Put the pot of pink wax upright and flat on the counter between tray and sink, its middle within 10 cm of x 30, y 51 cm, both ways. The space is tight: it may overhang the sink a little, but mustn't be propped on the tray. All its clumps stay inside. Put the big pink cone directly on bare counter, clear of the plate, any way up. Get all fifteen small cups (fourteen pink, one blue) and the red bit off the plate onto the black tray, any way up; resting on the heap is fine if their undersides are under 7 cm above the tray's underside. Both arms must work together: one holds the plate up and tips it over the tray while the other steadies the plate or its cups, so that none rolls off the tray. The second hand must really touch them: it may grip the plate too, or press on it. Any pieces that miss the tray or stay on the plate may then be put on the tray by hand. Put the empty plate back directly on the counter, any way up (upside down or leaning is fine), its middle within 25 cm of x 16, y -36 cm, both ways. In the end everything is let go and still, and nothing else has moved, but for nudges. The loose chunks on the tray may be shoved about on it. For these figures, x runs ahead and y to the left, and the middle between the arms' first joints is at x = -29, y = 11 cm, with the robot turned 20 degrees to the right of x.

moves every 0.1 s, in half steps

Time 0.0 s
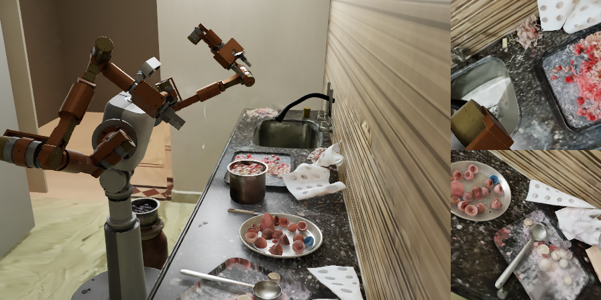C520 R471596550578561491521460411084e394596489 L527595781572569490455536418084e523604821

L501504488500500502500e502498496
L505514453501504512500e504496481
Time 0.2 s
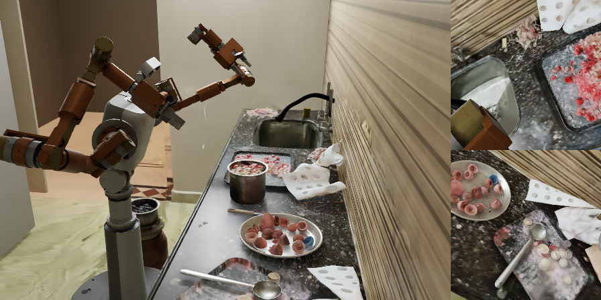C520 R471596550578561491521460411084e394596489 L527596779571570490454535419084e523604820

L507528413502506522500e508494463
L508546377503504532500e511490447
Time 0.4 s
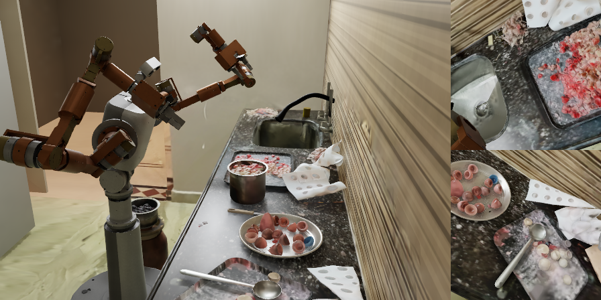C520 R471596550578561491521460411084e394596489 L527598771566574489451533419084e523603817

L503564349502502540500e511488433
L497582331503498546500e510490421
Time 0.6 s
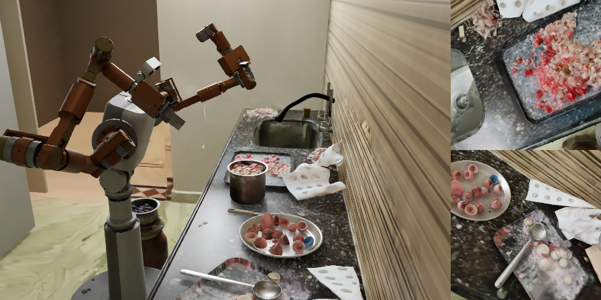C520 R471596550578561491521460411084e394596489 L527606750551586489445523420084e525601808

L492600322503492548500e507490411
L486616322503482548500e505492405
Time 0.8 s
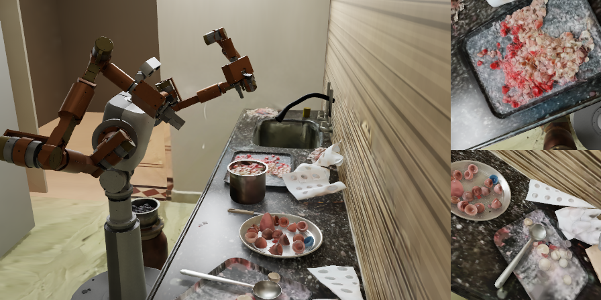C520 R471596550578561491521460411084e394596489 L526618731534594492445513417084e525600798

L485628331505474546500e500494400
L488632342504468538500e496498400
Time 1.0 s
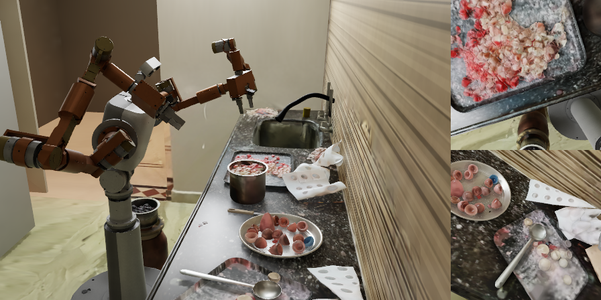C520 R471596550578561491521460411084e394596489 L525632712519598496453506412084e525599788

L496632360503464532500e492502404
L502624377503462526500e491506410
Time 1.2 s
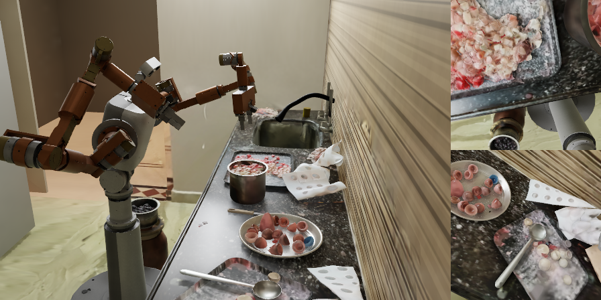C520 R471596550578561491521460411084e394596489 L524645698508600499466501406084e524600778

L508614399502464518500e488508421
L510594421501470510500e490508437
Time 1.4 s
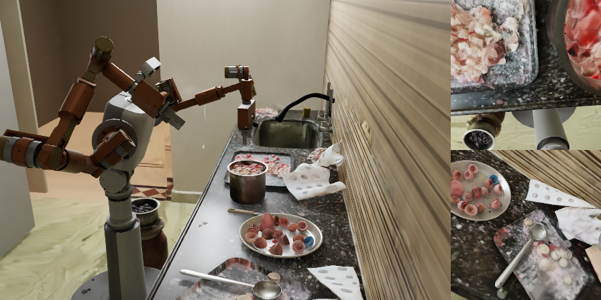C520 R471596550578561491521460411084e394596489 L525654689503600499476500403084e523600771

L511570445501476506500e491508453
L509542469500486502500e495506474
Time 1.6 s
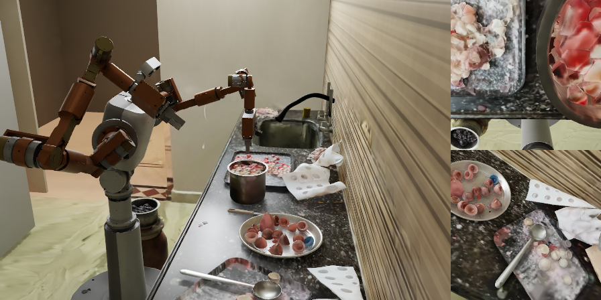C520 R471596550578561491521460411084e394596489 L526662683501600500485500401084e522601766

L505516489e499504490
L502506498
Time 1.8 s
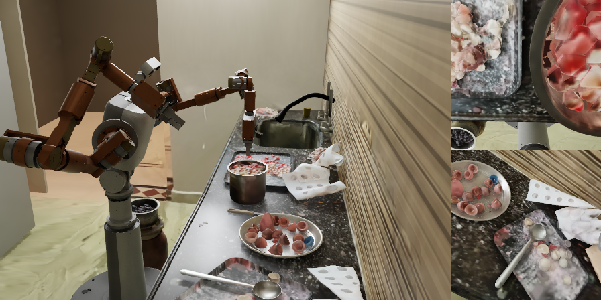C520 R471596550578561491521460411084e394596489 L527664682501600500487500401084e522601765

L500504500
hold
L502504500
L502504500
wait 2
Re500498500
R504498502e502492502
R508496503498500504500e505482506
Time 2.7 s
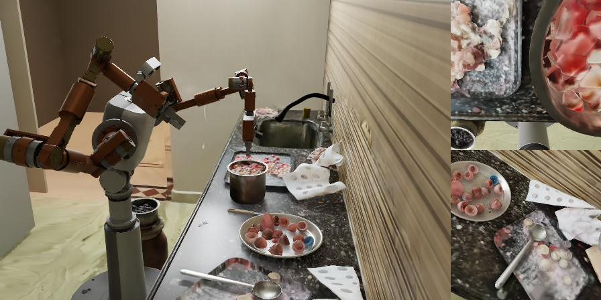C520 R472596551578562491522460411084e395595489 L527664682500600500487500401084e522601765

R513494505497500506500e507472509
R519492506495500507500e511466513
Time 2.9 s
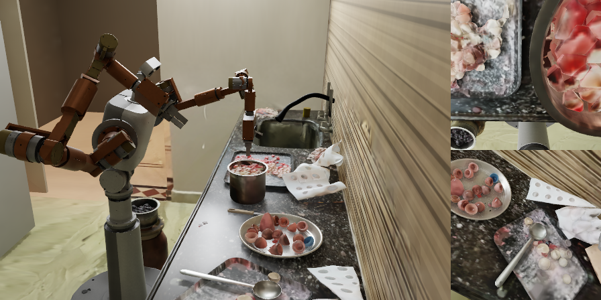C520 R473595551577564490523459412084e396592490 L527664682500600500487500401084e522601765

R525492510493500509500e516460515
R529494513493500511500e520454518
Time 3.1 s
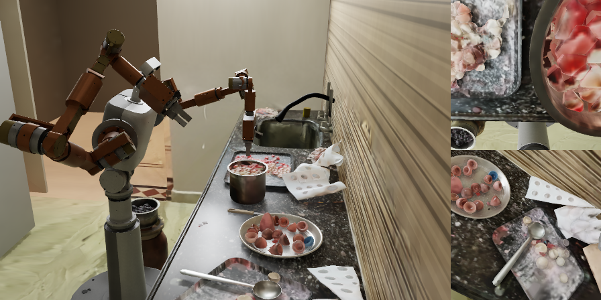C520 R476594552575566489524458413084e398587492 L527664682500600500487500401084e522601765

R536494515493498511500e526454521
R542496518493498513500e534452523
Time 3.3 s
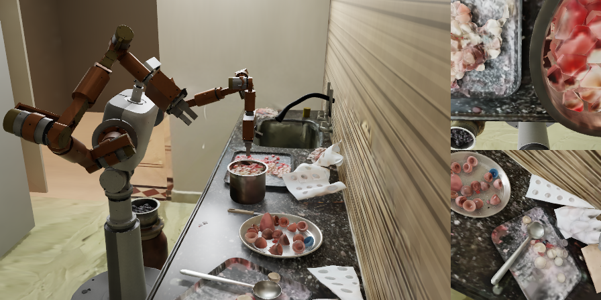C520 R480593554572568488527457414084e401582494 L527664682500600500487500401084e522601765

R549500523491498515500e545448528
R557506526491496515500e553448531
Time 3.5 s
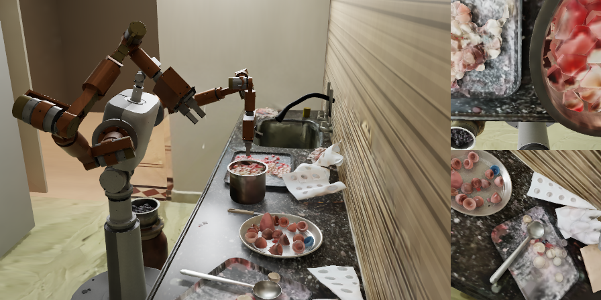C520 R486593557568572486530455416084e406576497 L527664682500600500487500401084e522601765

R563514530492496517500e561452532
R568520533492494519500e574456535
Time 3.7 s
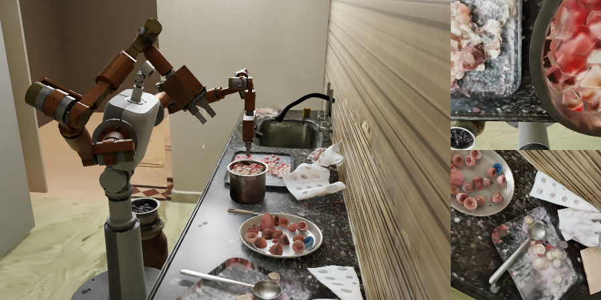C520 R493594560564575485534455418084e413571501 L527664682500600500487500401084e522601765

R572528537492492519500e582462536
R576538541494494521500e590470539
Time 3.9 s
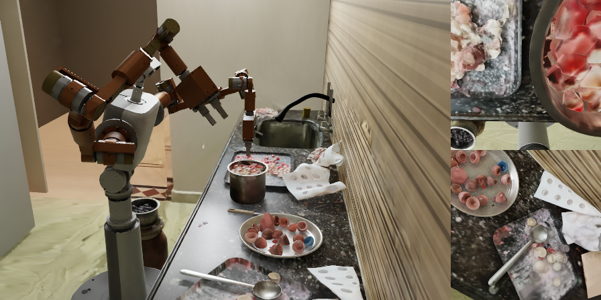C520 R498596563561578485539455420084e420568504 L527664682500600500487500401084e522601765

R579550542494492523500e599480540
R579562544494492523500e602492540
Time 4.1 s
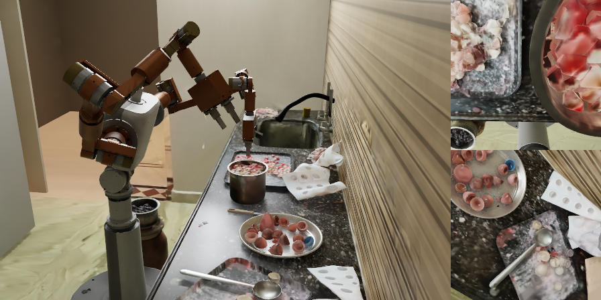C520 R509603569553583485546457422084e433566509 L527664682500600500487500401084e522601765

R579574546496492522500e606504540
R577584547498490522500e608518537
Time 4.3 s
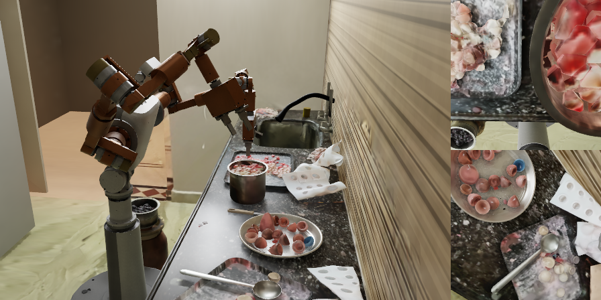C520 R516608573548586486550459424084e441566512 L527664682500600500487500401084e522601765

R573594545500492524500e608532535
R567604544501492526500e604542536
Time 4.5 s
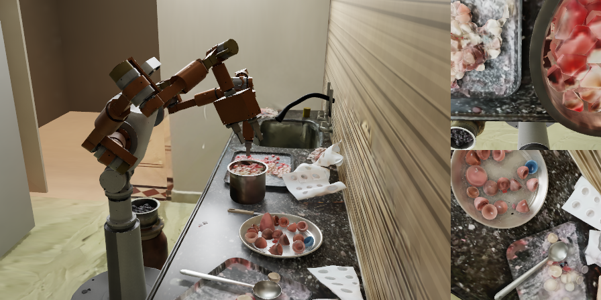C520 R525620580539591488558465426084e456570517 L527664682500600500487500401084e522601765

R559610542502492524500e598552534
R552616539502494524500e592562531
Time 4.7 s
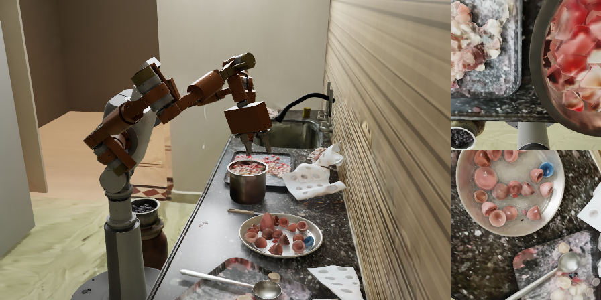C520 R532632584532594490562471427084e466576521 L527664682500600500487500401084e522601765

R544618536502496524500e585568530
R535622533504496524500e577576524
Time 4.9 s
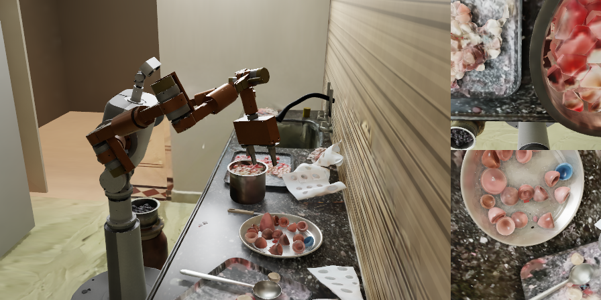C520 R535641587525596491565476428084e473581523 L527664682500600500487500401084e522601765

R527620529506496521500e564578520
R519614526506498520500e554578517
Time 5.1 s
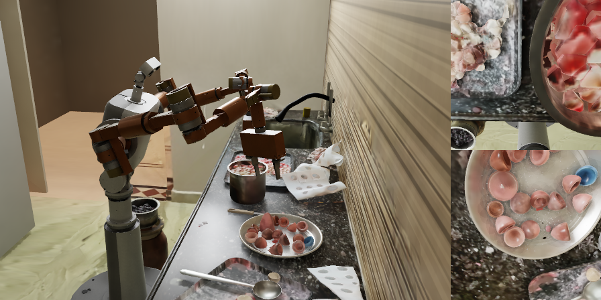C520 R539657591516599494568485429084e481592526 L527664682500600500487500401084e522601765

R512606523506498520500e548576515
R508600517504500518500e538572514
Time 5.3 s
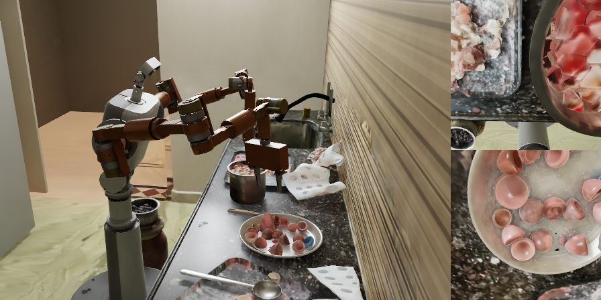C520 R540668594509599496569491429084e486600527 L527664682500600500487500401084e522601765

R503588514504500516500e529564511
R499576512505500514500e521556508
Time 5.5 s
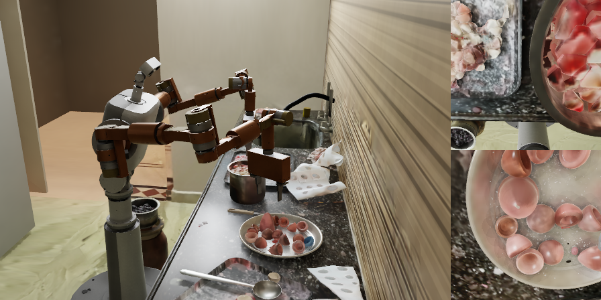C520 R541675595505600497570495429084e489605528 L527664682500600500487500401084e522601765

R497560508503502510500e515544505
R497544506501500508500e511532505
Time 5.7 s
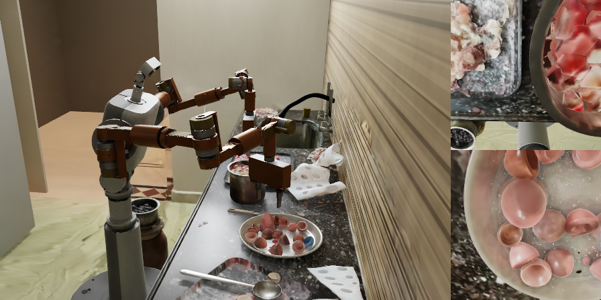C520 R540682596501600499570499428084e491610529 L527664682500600500487500401084e522601765

R498524504e506518503
R498508500e500506500
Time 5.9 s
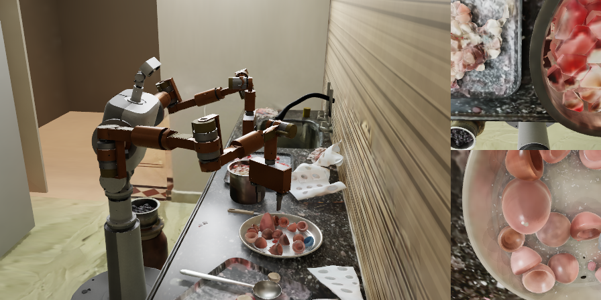C520 R540684596499600499570500428084e491612529 L527664682500600500487500401084e522601765

hold
hold
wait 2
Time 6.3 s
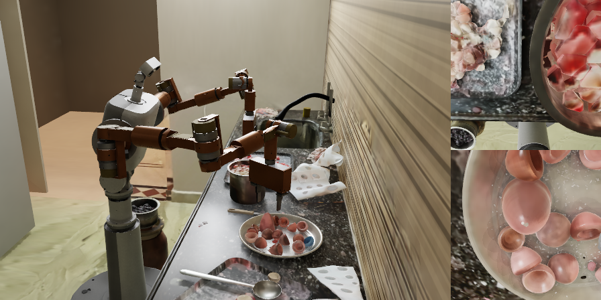C520 R540684596499600499570500428084e491612529 L527664682500600500487500401084e522601765

R500508498 L502506498500500500460
R500514498 L504514498500500502460
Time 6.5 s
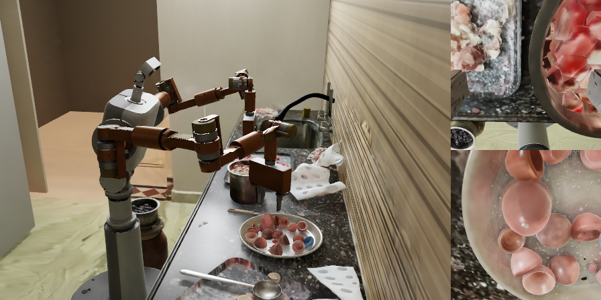C520 R540685596500600499570500428084e491612529 L527665682500600500488500401056e522602764

R498516496 L502518498500500502465
R498516496 L502518498500500500480
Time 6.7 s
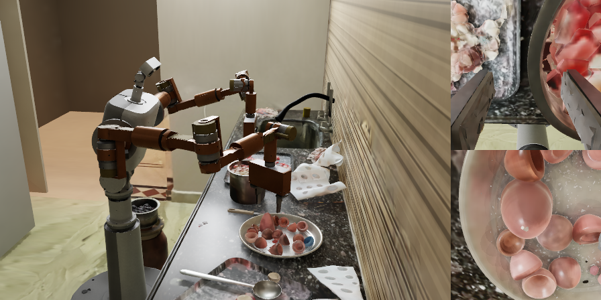C520 R540686596500600499570500428084e491613529 L527666681499600500488500401035e522603764

R498516496500500500494 L504516498500500500494
R498516496502500500494 L504516498
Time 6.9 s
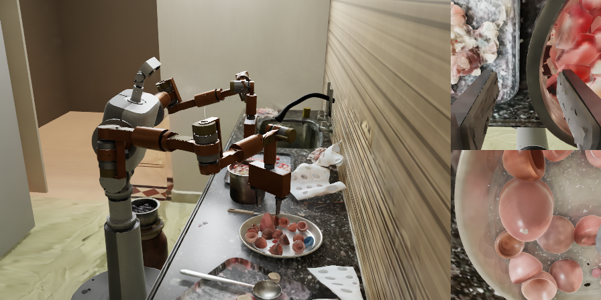C520 R540688596500600500570500428080e491614528 L528668681500600500488500401030e523604764

R498516496 L502518498
R497516494 L502516500
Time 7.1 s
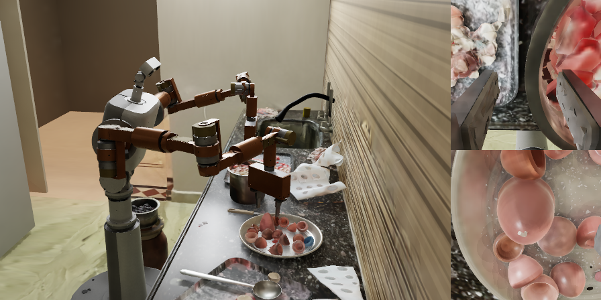C520 R540690595500600500570500428079e490615527 L528670681499600500488500401030e523605764

R500516496 L500516500
R500518498 L500518500
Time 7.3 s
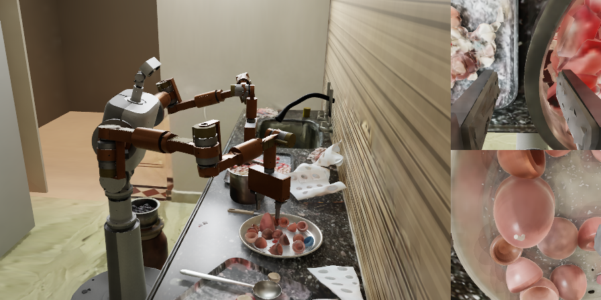C520 R540692595500600500570500428079e490615527 L528672681500600500488500401030e523606764

R498518500500500500494 L500518500
R500516500500500500494 L500518500
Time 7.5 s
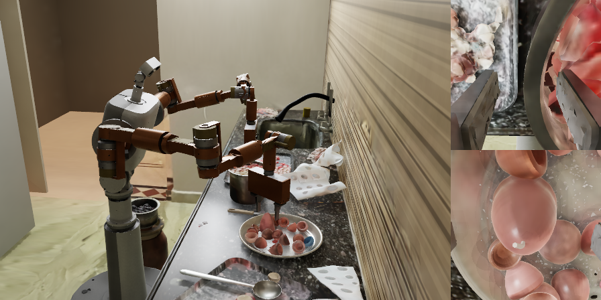C520 R540693595500600500570500428075e490616527 L528673681499600500488500401030e523607764

R500516500 L500516500
R500518498 L500516500
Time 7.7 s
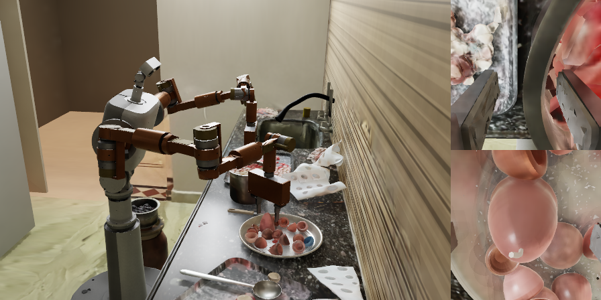C520 R540695595500600500570500428074e490617527 L528676681499600500487500401030e524608764

R500518498 L500518500
R500516500 L500518500
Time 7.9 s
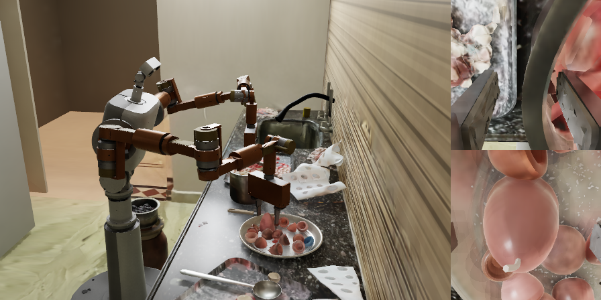C520 R540697595500600500570500428074e490618527 L528678681500600500487500401030e524609764

R500516500500500500495 L498518500
R500516500500500500495 L500518500
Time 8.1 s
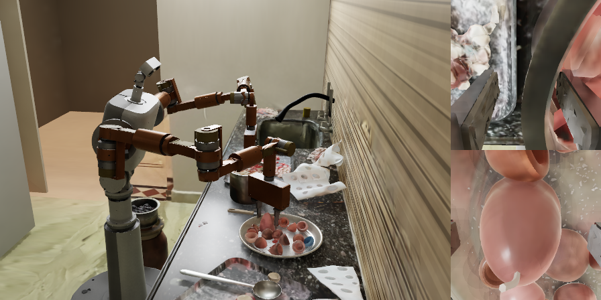C520 R540699595500600500570500428071e491618527 L528680681500600500488500401030e524610764

R500516500 L500510500
R498516500
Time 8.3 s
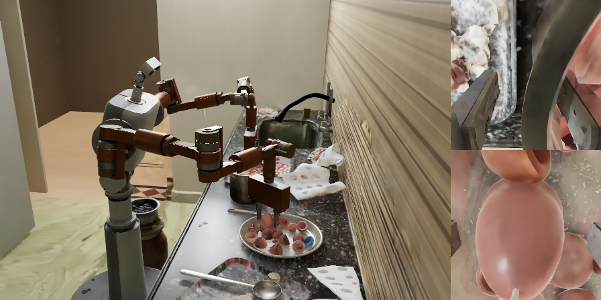C520 R540701595500600500570500428070e491619527 L528680681500600500488500401029e524610764

R498510500
hold
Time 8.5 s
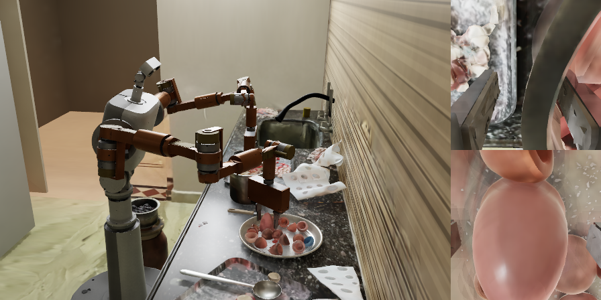C520 R540702595500600500570500428070e491619527 L528680681500600500488500401029e524610764

hold
hold
